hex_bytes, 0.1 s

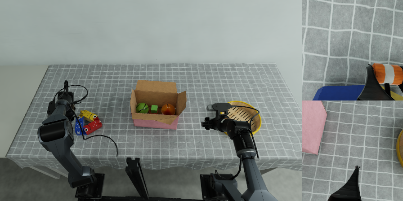R 273 752 395, -3 82 57, 100 0 5, 60. L -478 871 490, -28 96 6, -7 -8 99, 32. Camera 939, -2 82 57, 100 2 0

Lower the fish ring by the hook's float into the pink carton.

80080080080080080064E7ED8657777A382789BFFF
